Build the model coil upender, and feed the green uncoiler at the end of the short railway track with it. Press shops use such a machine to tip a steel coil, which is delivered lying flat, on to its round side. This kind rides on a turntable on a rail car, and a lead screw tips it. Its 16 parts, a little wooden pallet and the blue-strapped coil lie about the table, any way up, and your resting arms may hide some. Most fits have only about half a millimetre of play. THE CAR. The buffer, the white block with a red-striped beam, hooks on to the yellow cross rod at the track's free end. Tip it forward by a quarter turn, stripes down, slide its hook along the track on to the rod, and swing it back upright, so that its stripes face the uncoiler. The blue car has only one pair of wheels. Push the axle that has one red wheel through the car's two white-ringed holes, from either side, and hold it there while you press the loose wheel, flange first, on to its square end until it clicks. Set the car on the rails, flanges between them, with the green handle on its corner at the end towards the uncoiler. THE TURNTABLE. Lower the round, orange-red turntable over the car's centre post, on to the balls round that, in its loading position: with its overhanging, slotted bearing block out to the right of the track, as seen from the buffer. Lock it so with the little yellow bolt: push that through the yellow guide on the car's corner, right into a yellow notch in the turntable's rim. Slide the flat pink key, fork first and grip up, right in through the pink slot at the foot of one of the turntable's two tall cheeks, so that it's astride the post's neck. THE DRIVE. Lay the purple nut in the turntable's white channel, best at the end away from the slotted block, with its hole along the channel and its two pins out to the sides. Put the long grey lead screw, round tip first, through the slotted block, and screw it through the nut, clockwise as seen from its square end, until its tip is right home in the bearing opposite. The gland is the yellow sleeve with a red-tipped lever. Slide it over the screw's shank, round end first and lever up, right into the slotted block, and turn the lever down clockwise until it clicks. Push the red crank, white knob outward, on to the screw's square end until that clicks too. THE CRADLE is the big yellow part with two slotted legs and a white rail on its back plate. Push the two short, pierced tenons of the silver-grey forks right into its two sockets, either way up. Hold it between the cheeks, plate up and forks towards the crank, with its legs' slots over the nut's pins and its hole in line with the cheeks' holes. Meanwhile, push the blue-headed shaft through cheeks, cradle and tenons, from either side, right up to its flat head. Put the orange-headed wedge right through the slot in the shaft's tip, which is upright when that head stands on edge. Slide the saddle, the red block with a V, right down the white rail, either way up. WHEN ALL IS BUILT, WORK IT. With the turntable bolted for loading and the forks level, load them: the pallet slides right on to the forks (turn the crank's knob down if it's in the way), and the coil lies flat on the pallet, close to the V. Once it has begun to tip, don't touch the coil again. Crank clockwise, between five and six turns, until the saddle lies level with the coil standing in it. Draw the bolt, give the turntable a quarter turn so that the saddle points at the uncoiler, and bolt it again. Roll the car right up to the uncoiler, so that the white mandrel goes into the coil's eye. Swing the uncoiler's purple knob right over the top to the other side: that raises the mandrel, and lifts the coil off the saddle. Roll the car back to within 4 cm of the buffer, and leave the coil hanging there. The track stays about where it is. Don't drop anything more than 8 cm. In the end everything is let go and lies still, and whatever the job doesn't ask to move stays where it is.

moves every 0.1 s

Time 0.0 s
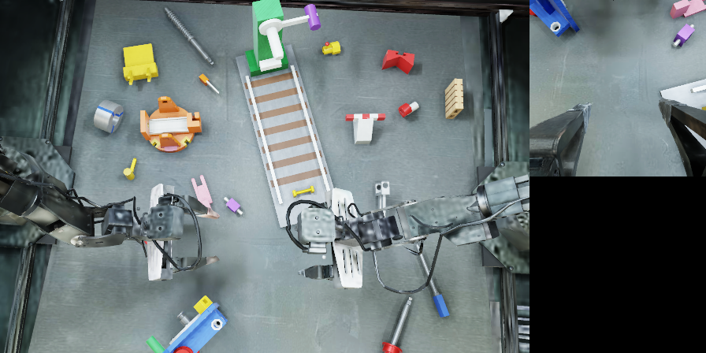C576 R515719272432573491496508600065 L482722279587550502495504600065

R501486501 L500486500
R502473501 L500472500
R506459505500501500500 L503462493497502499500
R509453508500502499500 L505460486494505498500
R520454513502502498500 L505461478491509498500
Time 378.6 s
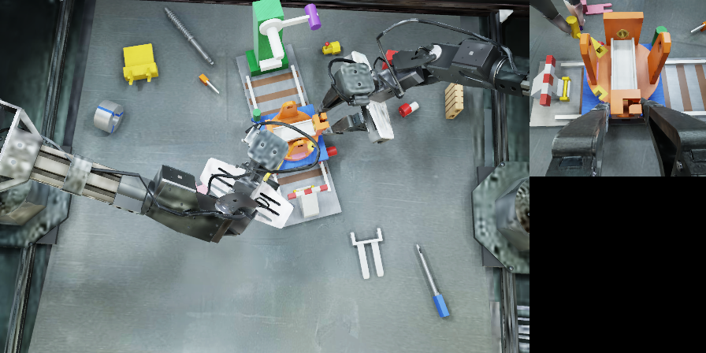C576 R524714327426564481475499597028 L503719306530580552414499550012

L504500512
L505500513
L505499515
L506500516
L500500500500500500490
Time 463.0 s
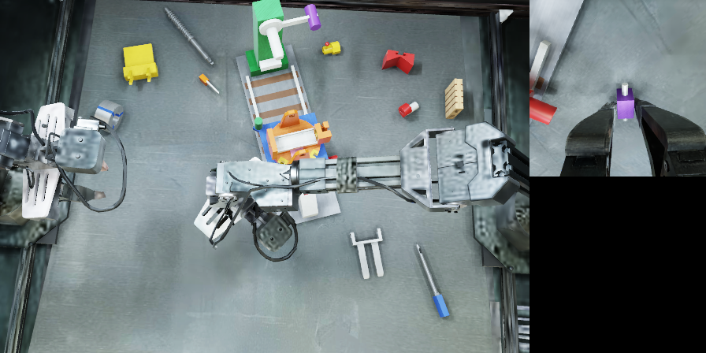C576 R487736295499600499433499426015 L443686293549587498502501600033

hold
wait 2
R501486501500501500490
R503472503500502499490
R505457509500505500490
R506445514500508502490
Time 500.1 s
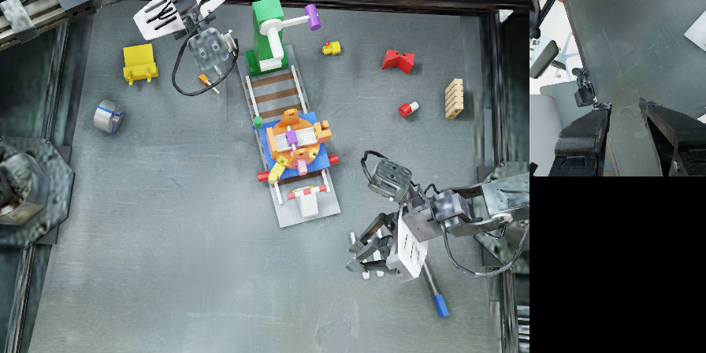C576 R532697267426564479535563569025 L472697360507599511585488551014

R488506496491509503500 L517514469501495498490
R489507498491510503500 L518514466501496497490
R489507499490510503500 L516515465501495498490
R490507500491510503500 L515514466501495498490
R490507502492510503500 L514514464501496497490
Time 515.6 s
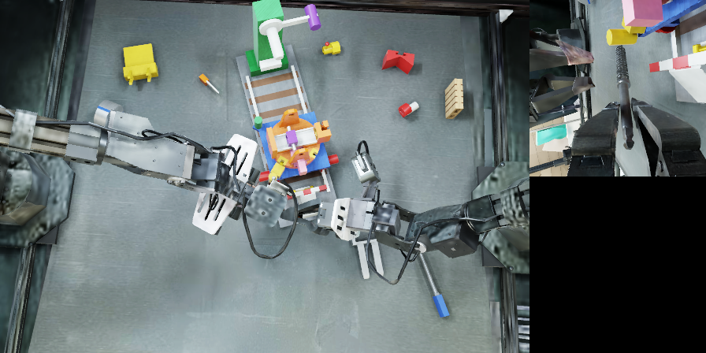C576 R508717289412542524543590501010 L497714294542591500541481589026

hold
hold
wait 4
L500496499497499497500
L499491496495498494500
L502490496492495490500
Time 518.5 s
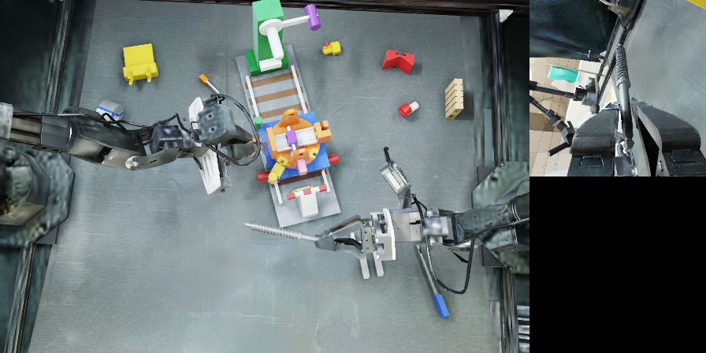C576 R521702274401517497514591539010 L501709317586546522474502597000

R526481476511484511491 L504501505
R521482483512485512491 L504501505
R517483489513486512491 L503501505
R508484502515490512491 L503502505
R502485512517493512491 L503502505
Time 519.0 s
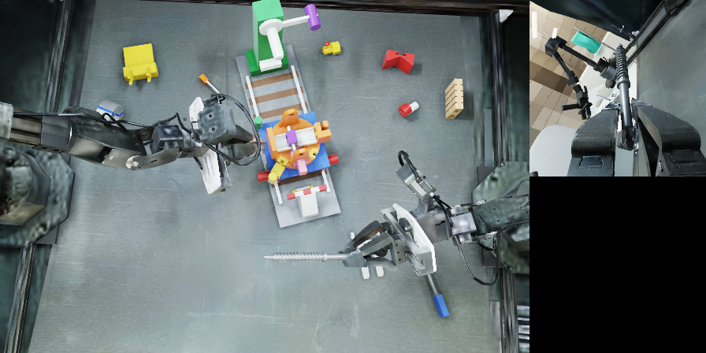C576 R529694268403502477488581557010 L502709317586546522474502597000

R497487521518495512491 L502503505
R495489526519496511491 L502503505
R496491529520497510491 L502502505
R497492529521497510491 L502503505
R500495530521496509491 L502503505
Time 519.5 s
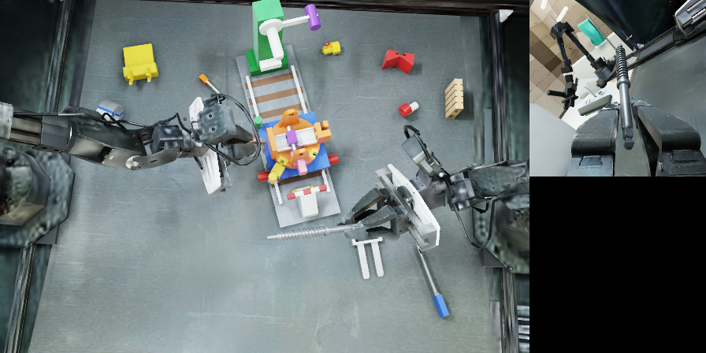C576 R529690278405496469473558577010 L502709317586546522474502597000

R503498532521496507491 L502503505
R508502534522496506491 L502503505
R511505534522496505491 L502503505
R517509534521495503491 L502503505
R520513534521495500491 L502503505
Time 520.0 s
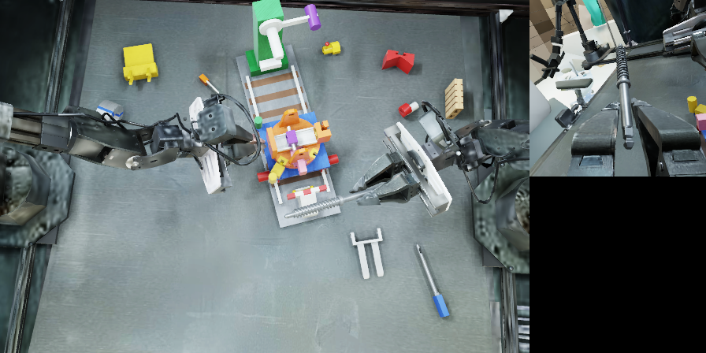C576 R535692291408502460462528588010 L502709317586546522474502597000

R514509526514497500491 L503501505
R516511523512497498491 L503502506
R521513523513496498491 L502503505
R521513526512498498491 L503502505
R523514527511499497491 L502503505
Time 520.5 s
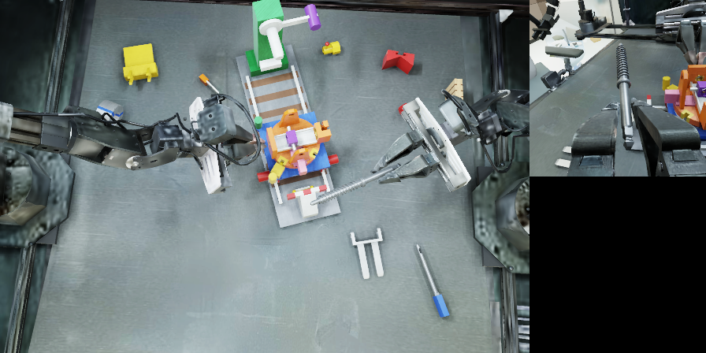C576 R545698300411513456457510590010 L502709317586546522474502597000

R526516526510498495491 L502502505
R526516527509499495491 L502502505
R523516531507502496491 L502503505
R521517534505504497491 L503502504
R517514532503505497491 L502503505
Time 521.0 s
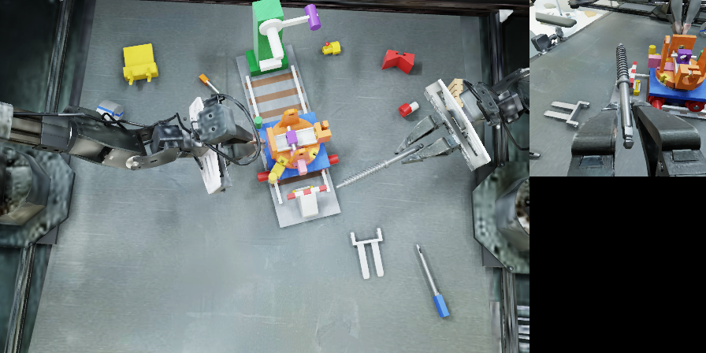C576 R556705310413525458457500590010 L502709317586546522474502597000

R513514535501507498491 L502503505
R509513537500509500491 L502503505
R506512536499510501491 L503502505
R504510532499510501491 L502502505
R503509528499509501491 L502502504
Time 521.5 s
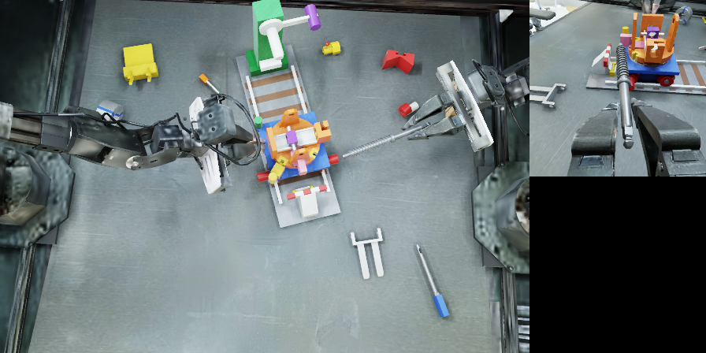C576 R560710322409526467465499594010 L502709317586546522474502597000

R502508525499508501491 L502502505
R501507522499507500491 L502503505
R500506518498506500491 L502503505
R500504513498505501491 L502503505
R500504513499505501491 L503502505
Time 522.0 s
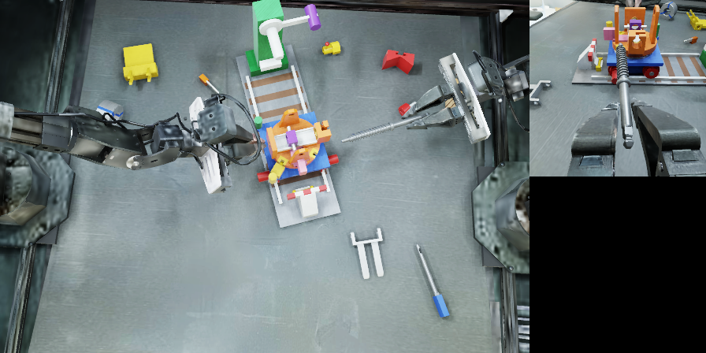C576 R561712328408526472470499596010 L502710317586546522474502597000

R499504513499505501491 L502502504
R499505515499506500491 L503500504
R498505515499506500491 L502500503
R499505514499505500491 L502502503
R500503511499504501491 L502502503
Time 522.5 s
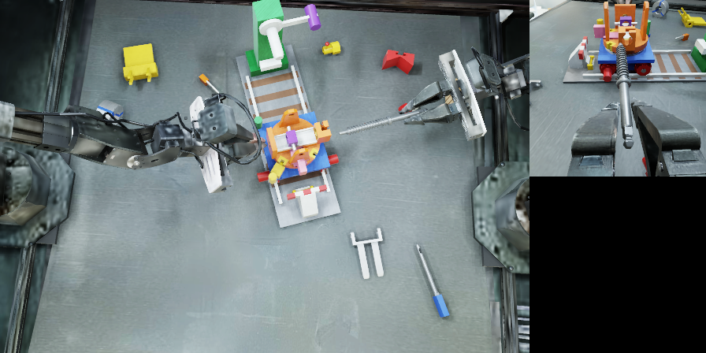C576 R560713330407526475474499596010 L502710317586546522474502596000

R500502508499503501491 L502500503
R500501507499503500491 L502500503
R500501506499503500491 L502500502
R500501507499503500491 L502500503
R500501506 L502501503
R500500506 L502501503
R500500506 L502501503
R500501506 L502500503
R500501507 L501501502
R500500506
R500500506499503501491 L501501502
R500501506 L501501502
R500500506
R500501505
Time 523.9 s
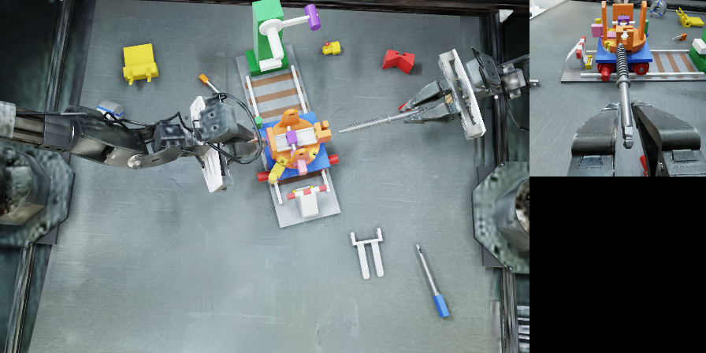C576 R560714331406526476474498597010 L502710318586546522474502596000

R500501505 L501501502
R500501505
R500501505
R500501505
R501501505
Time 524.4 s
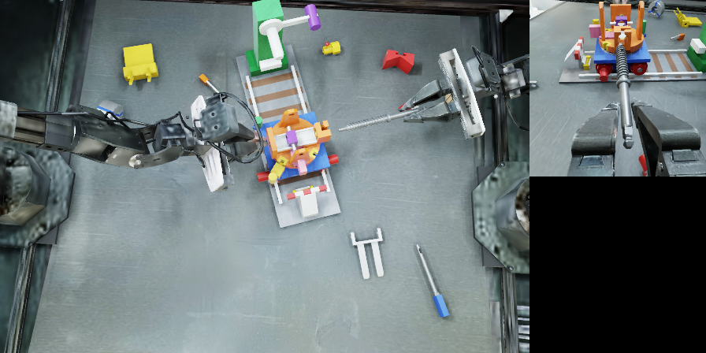C576 R560714332406525477476499597010 L502710318586546523473502596000

R501500503
R500500502
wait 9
R498500500
R495500499500500499491
R493500498
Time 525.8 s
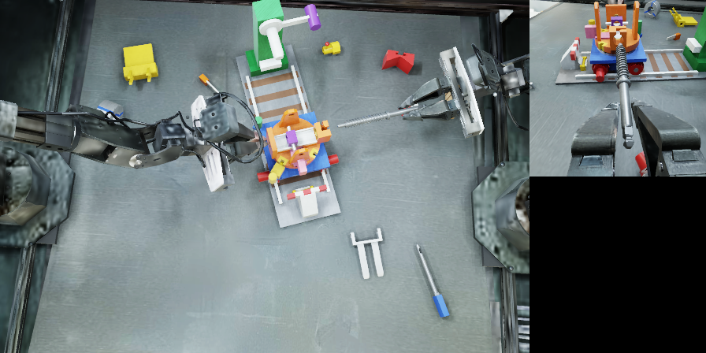C576 R560714333406525478477499597010 L502710318586546523473502596000

R491500496
R491499496500499498491
R492499496
R492499496
R491498497
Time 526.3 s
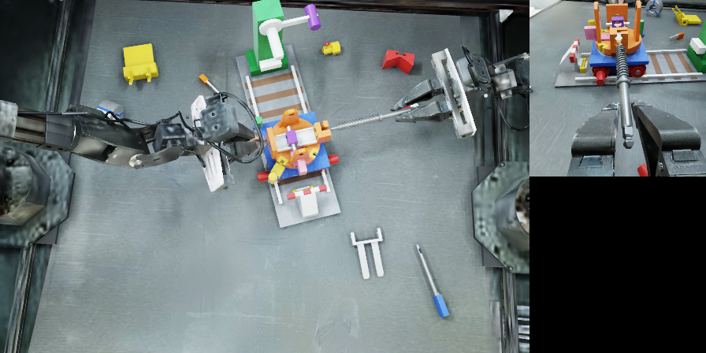C576 R556714332406526478477500597010 L502710318586546523474502596000

R490499496
R491498496
R492498496
R491499496
R491499497
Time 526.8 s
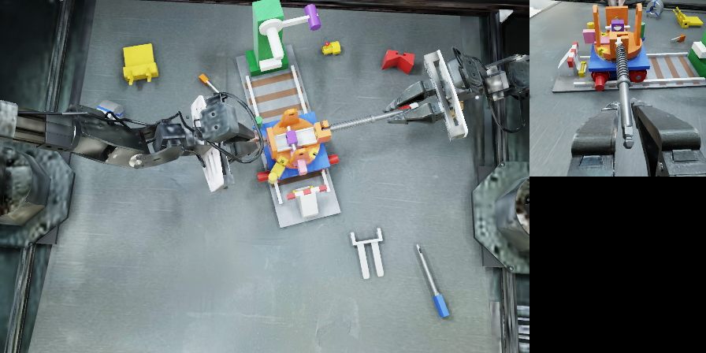C576 R553714331406527478477499597010 L502710318586546523474502596000

R492499496
R492499497
R491499496
R490499494
R491499496
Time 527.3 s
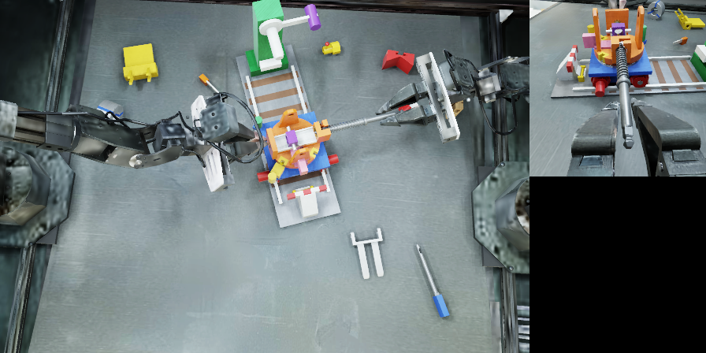C576 R550714330406527478477500597010 L502710318586546523474502596000

R492499497
R491499497
R491499497
R491499497
R491499496
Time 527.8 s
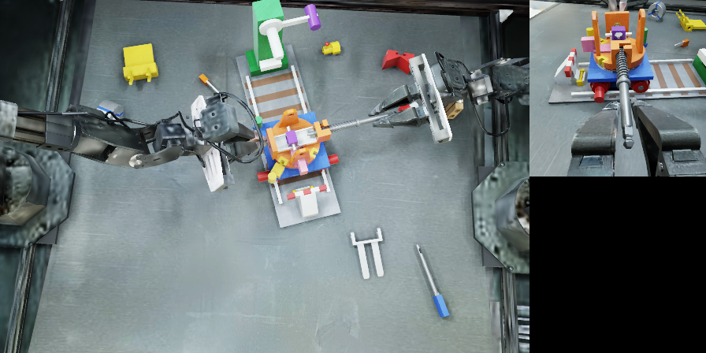C576 R546714329406527478477499597010 L502710318586546523474502596000

R491499496
R491499496
R492499497
R495499498
R497500498
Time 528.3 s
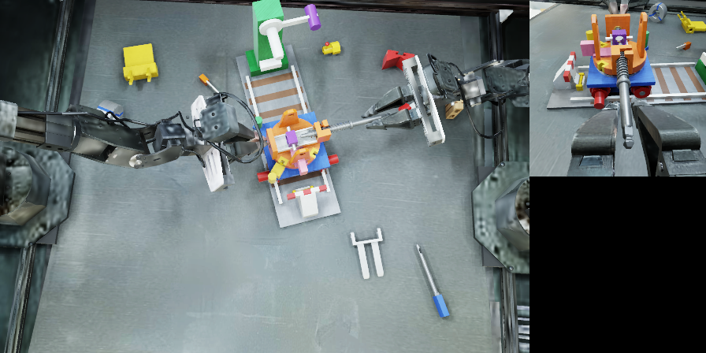C576 R544714328406527478477499597010 L502710318586546523474502596000

R498499499
R498499499
R498500499
R498499498
R499499499
R499500498
hold
R499500498
R499500498
R499499498
R499500498
R496500499500498500491
R493500499500497500491
R493499498500497500491
R493499497
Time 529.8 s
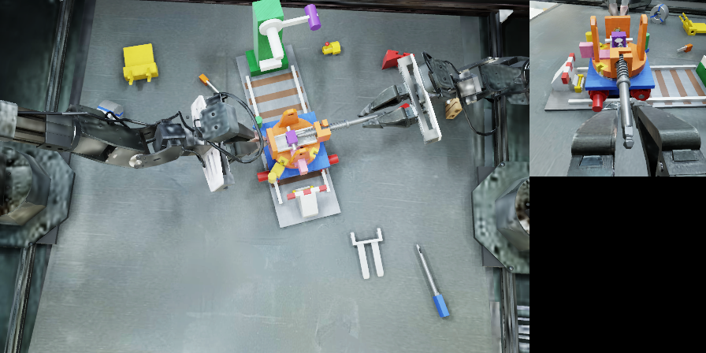C576 R542714329407527476475499597010 L502710318586546523473502596000

R493500496
R493500497
R492500496
R491499497
R493500496
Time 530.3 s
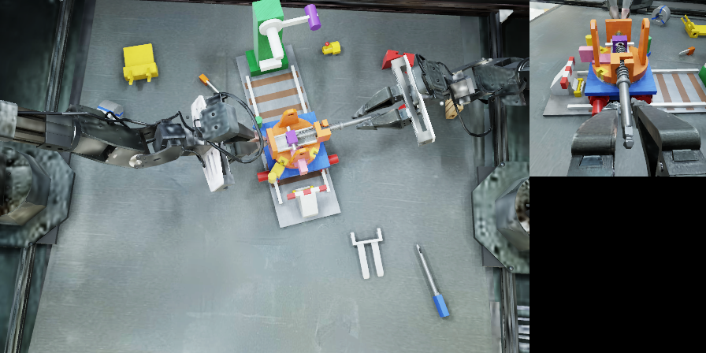C576 R539714328407526476475499597010 L502710318586546523473502596000

R493500496
R492500497
R492500497
R492500496
R492500496
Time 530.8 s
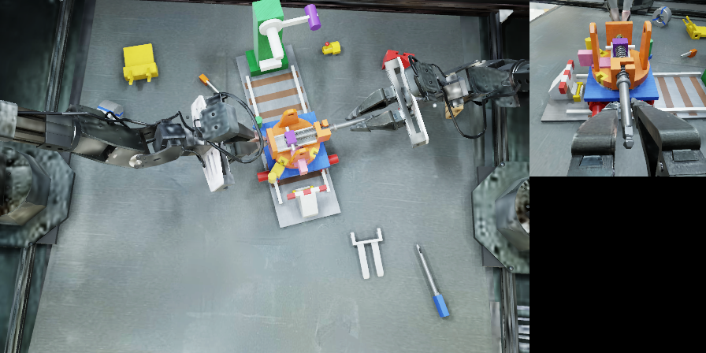C576 R536714327407526476475499597010 L502710318586546523473502596000

R493500497
R492500497
R491499497
R493499497
R493499496
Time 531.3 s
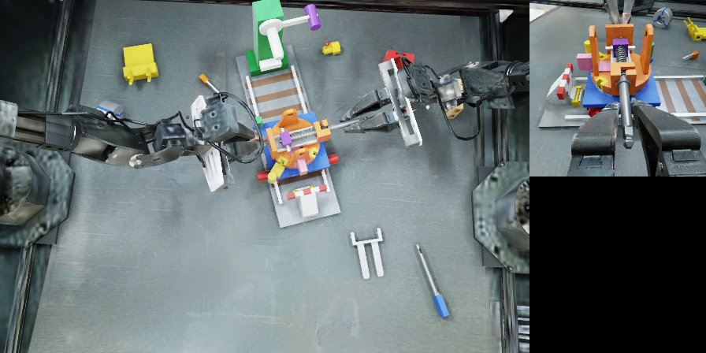C576 R534714326407527476475499597010 L502710318586546523473502596000

R491500496
R491499496
R492499497
R491499497
R492499497
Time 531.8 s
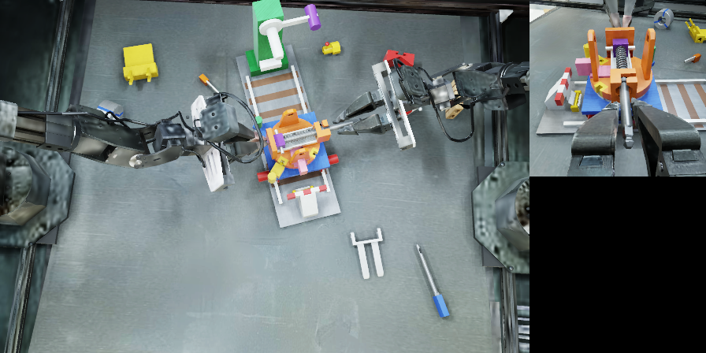C576 R531714325407527476475499597010 L502710318586546523473502596000

R494499498
R496499498
R500500500
R500500500
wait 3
R499500500500500500515
R499500499500500500515
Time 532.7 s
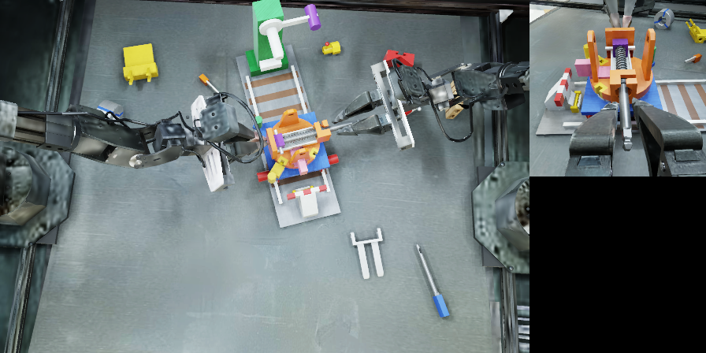C576 R531714326407526476475499597017 L502710318586546523473502596000

R500499500500500500512
hold
hold
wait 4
R501499500499500506500
R502498500497500513500
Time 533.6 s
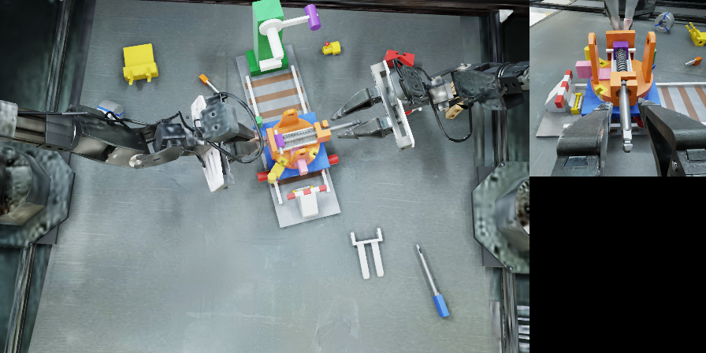C576 R531713325406522475474498596023 L502710318586546523473502596000

R505498501494501517500
R506498501493502517500
R505500500513500516500
R504501499533499516500
R503502498544499515500
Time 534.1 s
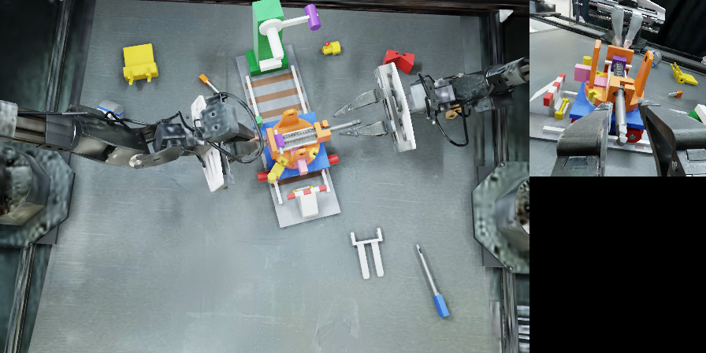C576 R531712326403503475475468591023 L502710318586546523473502596000

R503503498546499514500
R503503497546498513500
R503503496546498513500
R503503495546498513500
R502503495546498514500
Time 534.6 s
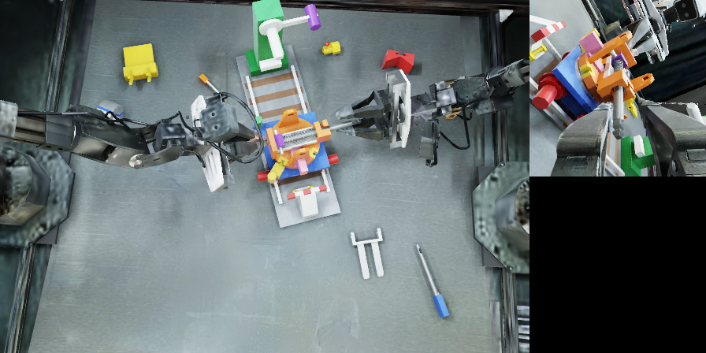C576 R531712327403503474487409538024 L502710318586546523473502596000

R502503496545498514500
R502504495545498514500
R503503496545499513500
R503503495546499513500
R502504495528499508500
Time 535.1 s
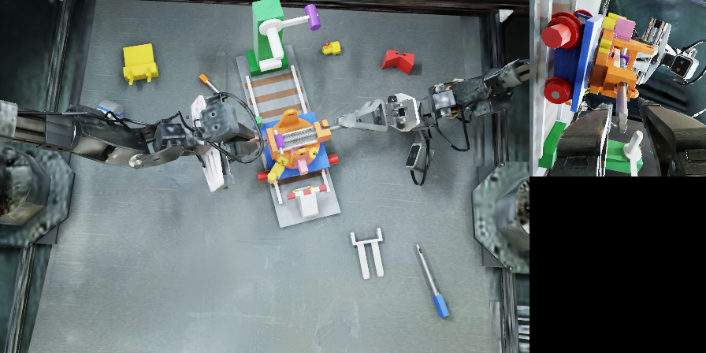C576 R532712327404502474507406466024 L502710318586546523473502596000

R502503495510499503500
R502503495
R502502496
R502503496
R502502496
R502502496
R502503496
R502502496
R502503496
R501502496
R501502496
R502502496
R502502496
R501502496
R501502496
R502502496
R502502496
R502502496
R502502496
R501502496
R502502496
R502502496
R502502496
R501502496
R502503494499499498500
R503504493
R503504493
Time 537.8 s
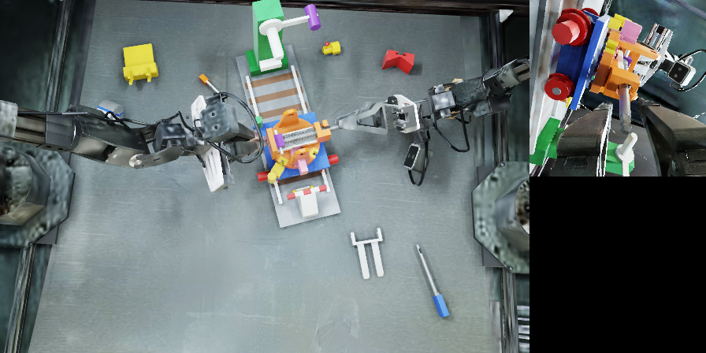C576 R532713327404503473508408461024 L502710318586546523474502596000

R503503494
R501502495
R500500498500500500500
R501501497
R501500497
R501501497
R501501497
R501501496
R501500496
R501501496
R501501497
R501501497
R501501497
R501502497
R501501497
R501502497
R501501497
R501501497
R501501497
R501501497
R501501497
R501502497
R501501497
R501501497
R501501497
R501501497
R501501497
R501501497
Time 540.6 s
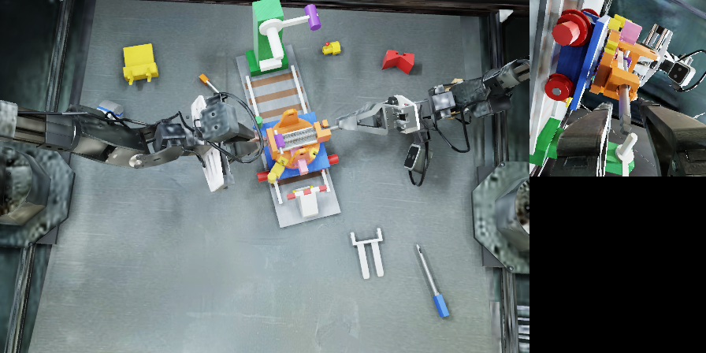C576 R532713327404503473509408461024 L502710318586546523474502596000

R501501497499500499477
R501502497499500499477
R501501497499500499489
R501501497499499500491
R501501497499499499491
R501501497499500499491
R501501497
R501501498
R501501497
R501501497
R501501497
R501501497
R501501498
R501501498
R501501497
R501500498
R501501498
R501501498
R501501497
R501501497
R501501498
R501501498
R501501498
hold
R500501498
hold
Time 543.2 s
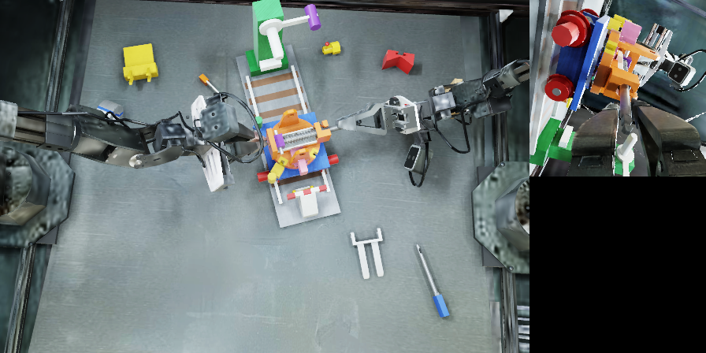C576 R532713327404503474508408461010 L502710318586546523474502596000

hold
R500501498
R500501498
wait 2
R500501499480500494491
R500501499460501488491
R500500498449501485491
R500500499448502484491
R500499499448502484491
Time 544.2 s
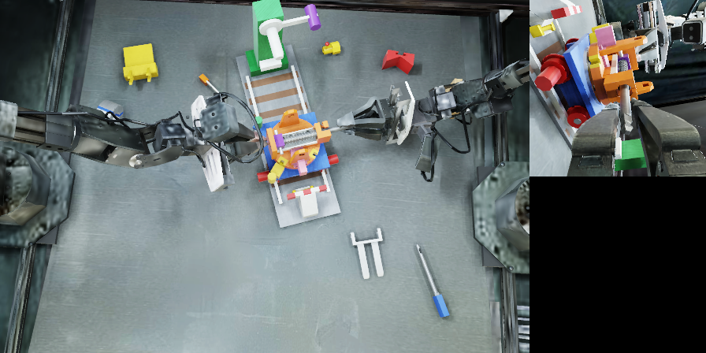C576 R532713326403503474490404528010 L502710318586546523474502596000

R499499499447502484491
R497499499447502485491
R496498500448502485491
R496498500448502485491
R496498501449502485491
